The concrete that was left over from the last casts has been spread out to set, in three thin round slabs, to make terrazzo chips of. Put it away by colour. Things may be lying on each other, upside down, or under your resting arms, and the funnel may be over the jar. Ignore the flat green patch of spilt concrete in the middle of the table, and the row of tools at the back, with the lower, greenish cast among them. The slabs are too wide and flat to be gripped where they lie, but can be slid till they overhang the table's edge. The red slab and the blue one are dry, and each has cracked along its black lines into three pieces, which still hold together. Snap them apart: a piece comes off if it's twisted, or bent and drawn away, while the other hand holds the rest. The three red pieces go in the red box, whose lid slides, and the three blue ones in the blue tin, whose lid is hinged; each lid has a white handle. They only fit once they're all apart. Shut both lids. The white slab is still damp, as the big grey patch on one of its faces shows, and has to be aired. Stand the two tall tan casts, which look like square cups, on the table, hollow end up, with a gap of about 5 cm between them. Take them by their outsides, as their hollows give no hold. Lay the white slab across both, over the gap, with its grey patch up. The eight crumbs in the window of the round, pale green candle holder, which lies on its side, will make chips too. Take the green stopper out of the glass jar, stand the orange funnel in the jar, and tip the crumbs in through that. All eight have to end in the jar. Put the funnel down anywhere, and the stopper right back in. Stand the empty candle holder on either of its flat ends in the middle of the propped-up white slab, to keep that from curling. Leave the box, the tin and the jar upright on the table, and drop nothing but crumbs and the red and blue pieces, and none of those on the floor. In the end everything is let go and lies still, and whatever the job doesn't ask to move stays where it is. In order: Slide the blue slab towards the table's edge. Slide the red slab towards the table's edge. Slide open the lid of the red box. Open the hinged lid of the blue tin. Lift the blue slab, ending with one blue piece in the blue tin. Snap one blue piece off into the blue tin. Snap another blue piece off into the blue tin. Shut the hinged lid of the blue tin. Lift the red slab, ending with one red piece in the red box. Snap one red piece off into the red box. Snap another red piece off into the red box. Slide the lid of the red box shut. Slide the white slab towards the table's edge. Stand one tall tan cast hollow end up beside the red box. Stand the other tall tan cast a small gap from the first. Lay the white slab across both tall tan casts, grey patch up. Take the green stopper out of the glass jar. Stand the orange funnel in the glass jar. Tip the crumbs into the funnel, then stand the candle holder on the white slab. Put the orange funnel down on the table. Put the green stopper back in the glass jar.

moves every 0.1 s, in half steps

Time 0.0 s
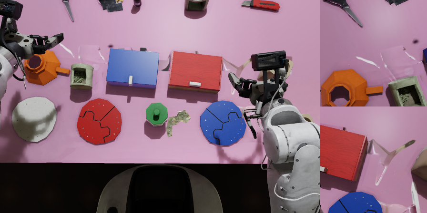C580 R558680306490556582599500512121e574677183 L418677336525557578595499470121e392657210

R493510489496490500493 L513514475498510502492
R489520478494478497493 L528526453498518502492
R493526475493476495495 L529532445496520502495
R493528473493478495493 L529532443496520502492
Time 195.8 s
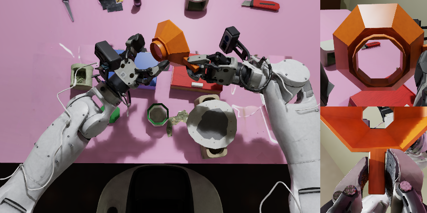C580 R513668307403500523490591460017e587667215 L496669317571482568563475427091e404665211

L509502493
L509502493
L509502493
L509502493
L487508472
L465512453
L448518445
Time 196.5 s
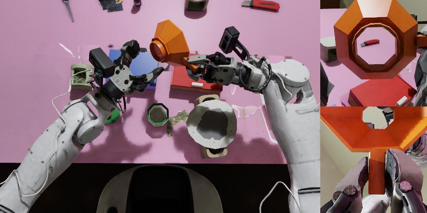C580 R513668307403499523490591460017e587667215 L491670312572481567563476426092e401664207

L466512464
R499516492507498491490 L461520475496494503500
R498530484514496484490 L448526478493488507500
R498532480514494482490 L442532477491486509500
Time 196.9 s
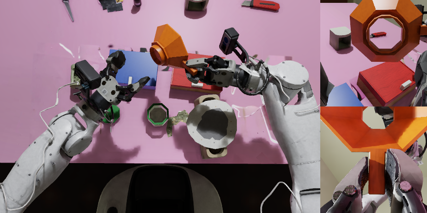C580 R512672305402505522497594465017e588666214 L481674307568486572568476431092e394661200

R498526482515492480490 L443536485489482511506
R498522484517492476490 L442540495488478513506
R499512490514494482490 L456532497491482511500
R499510492514496482490 L456532497491482511505
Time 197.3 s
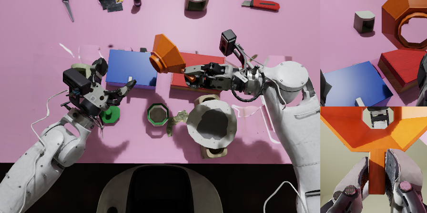C580 R512677302403517518512596475017e591664214 L470681307558497582579478443098e390658194

R499514492517494478490 L446536497488478513500
R499508492514494482490 L454534494491482511500
R501508494514494482490 L456532495491482511500
R501512494517494478490 L446538497488476513500
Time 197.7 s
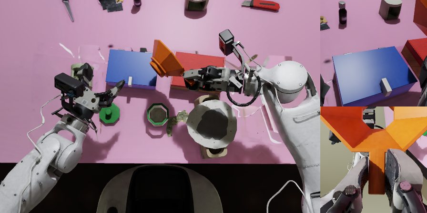C580 R512680300406529517527595486017e594663215 L460688308544507590589482458101e389657190

R501506494514494482490 L456532497491482511500
R501504494514494482490 L456532497491482511507
R501508494517494476490 L446536499488478513507e507502479
R500506496514494482490 L456532497491482511505e508504481
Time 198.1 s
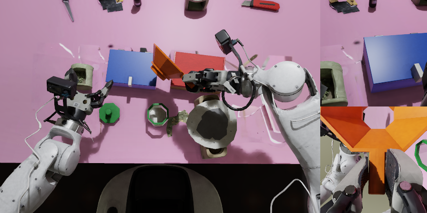C580 R512682299410541517541591497017e597660215 L449695308529517594595489473107e389657186

R498504496514494482490 L458532497491480511505
R500508496517494478490 L448536498488476513500
R500504496514494482490 L458530497491482509500
R500504496514494482490 L460530497491484509500
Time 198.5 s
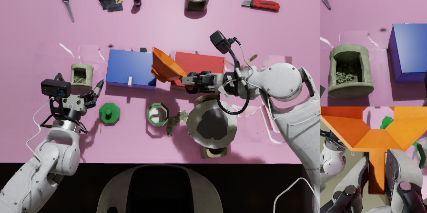C580 R512684298416551518552585507017e598659216 L439701308514525596599495487111e390657185

R500506496515494480490 L454536498491480511500
R500504496514494482490 L458534499491482511500
R500500500509498489490 L478520497493490505500
R502504498512496485490 L496506500
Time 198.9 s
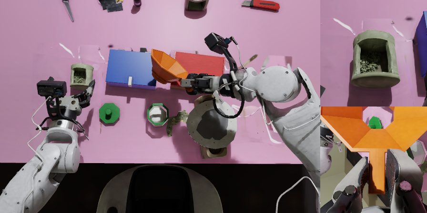C580 R512686297421558520561577516017e600657217 L431706308502530595600501498111e391658185

R502508496519492476490 L504502498
R501508494522492470490 L504502498
R499506494522492470490 L504502498
R499506494524490471490 L504502498
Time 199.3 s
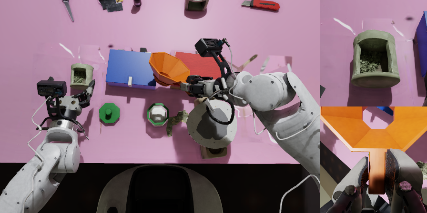C580 R512688296433570525574560530017e602654218 L431706308502530595600501498111e391658185

R500506496524490471490 L504502498
R500506496522492470490 L504502498
R499506494521492472490 L504502498
R499506494521490472490 L504502498
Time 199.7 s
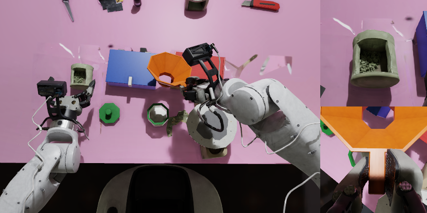C580 R512691295447578533582538542017e602652221 L432706308502530595600501498111e391658185

R499506494522490470490
R500504496522492470490
R499504494522490470490
R497506494522490470490
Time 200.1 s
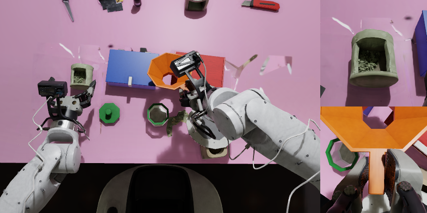C580 R513693294462582542585513551017e602650224 L432706308502530595600501498111e391658185

R497506496521490472490e490498517
R497500496514494484490e493502507
R496498498504498497490
R498496502
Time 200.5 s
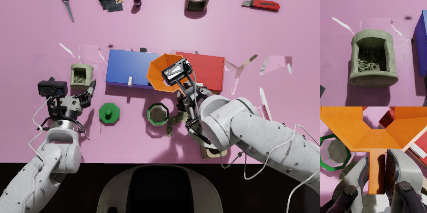C580 R512693293468582547584501555017e601650226 L432706308502530595600501498111e391658185

hold
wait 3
R492502479
R485506456
R477510437498496498490
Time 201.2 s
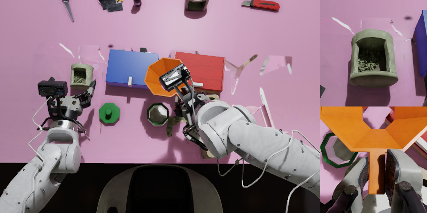C580 R510694288469582548584500554017e601651225 L432706308502530595600501498111e391658185

R477512437
R477510439
R477510437
R477510437
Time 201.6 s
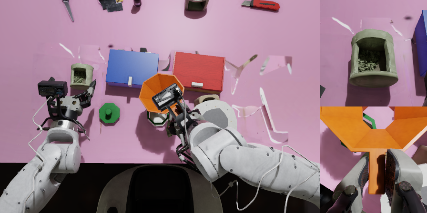C580 R507695278469582548584500555017e600652223 L432706308502530595600501498111e391658185

R475510437500496500490
R480520451
R486530464
R496530483
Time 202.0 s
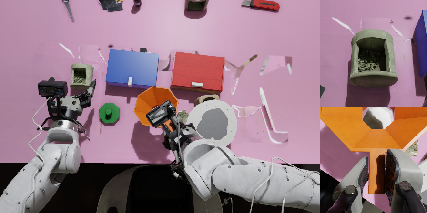C580 R503699269468582547583500556017e599655221 L432706308502530595600501498111e391658185

R499528492e493522477
R498522504502500500490e493524471
R493520505505500505490
R498520500513500510490
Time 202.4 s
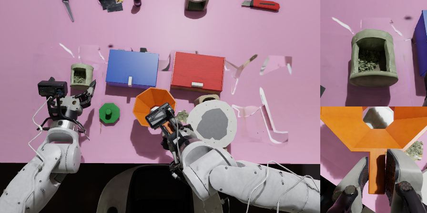C580 R502703270466579550583500556017e599658216 L432706308502530595600501498111e391658185

R507522493517500510490
R510522487513500508490
R508518487509500507490e514506453
R507516489507500505490e511506457
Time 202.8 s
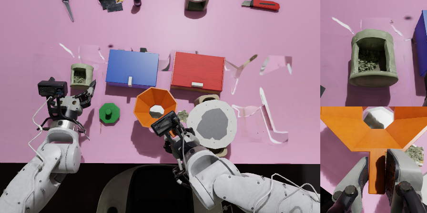C580 R502706269461571558583500556017e602659207 L432706308502530595600501498111e391658185

R507518489507500505490
R507518489507500505490
R507518489507500505490
R505514493
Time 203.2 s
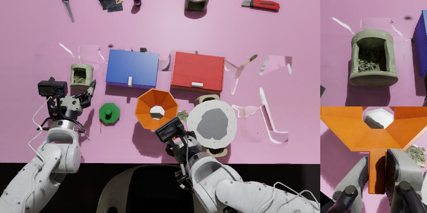C580 R503708267458566562583500556017e604659202 L432706308502530595600501498111e391658185

R505510495
R502504496
R502504496
R502504496
R502504496
R502504496
R500504498
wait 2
L499522510
L498542516
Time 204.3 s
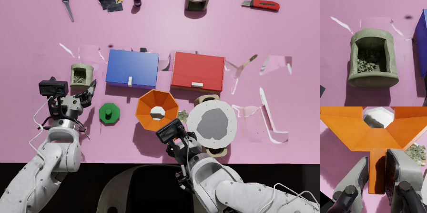C580 R504709267458566562583500556017e604659201 L432709309502530595600501497111e392659185

L497534512
L497530510
L499530510502502500500
L499532508
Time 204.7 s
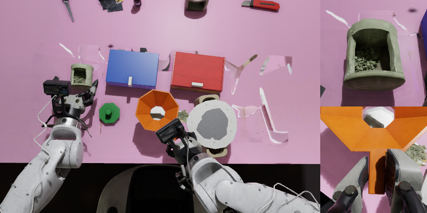C580 R504709267458566562583500556017e604659201 L432715311503530595600501497111e395662187

L497524506
L500518504
L500516504
L500516502
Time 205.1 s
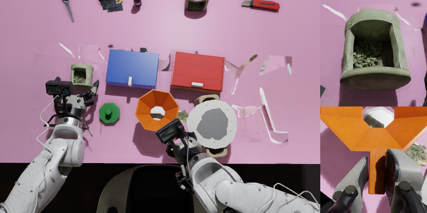C580 R504709267458566562583500556017e604659201 L432719312503530595600501497111e397663189

L500514502
L500516502
L500514502
L500508502500500500460
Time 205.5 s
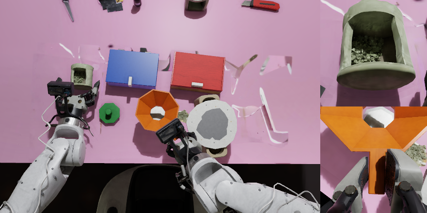C580 R504709267458566562583500556017e604659201 L432722312503530595600501497106e398664189

L500500500500500500460
L500498500500500500460
L498498500500500500460
L498500500500500500460
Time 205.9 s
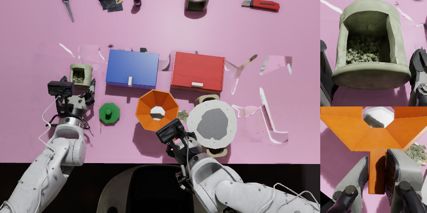C580 R504709267458566562583500556017e604659201 L432722312503530595600501496079e398664189

L498500500500500500460
L498498500500500500460
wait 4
R500500500500500500526 L500470498
R500500500500500500526 L504440497498502498490
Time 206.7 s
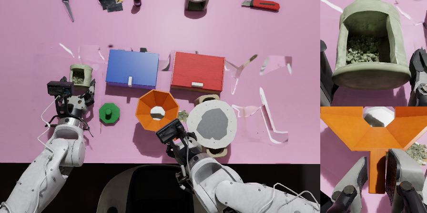C580 R504709267458567562583500556028e604659201 L432720311504532595600501496079e397663189

R500498500500500500522 L504442502
R500496502500500500506 L519446496499508494490
R500496502 L532448482493512491490
R500496502 L543432479493516489490
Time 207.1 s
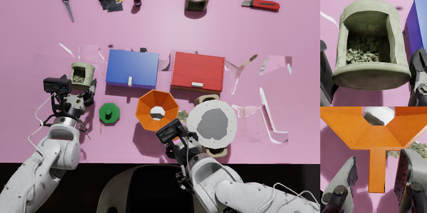C580 R504710267459567561583499556042e605659201 L437710308511536593599495490079e391658187

R500496502 L529450489497510492490
R516454500 L541442481493516489490
R533414496500498500500e535466492 L560428467486524482490
R548422518500494498500e545454493 L564424470488524482490
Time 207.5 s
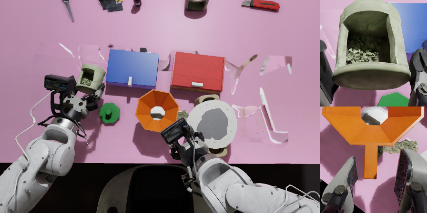C580 R508701266458568559581500558042e609655201 L447699303527542587596484478079e385653186

R557456531498492498500 L553444476492520485490
R567472542498494496500 L547458476492518487490
R545478532 L528472487495512493490
R544480534502496496500 L530476487495512491490
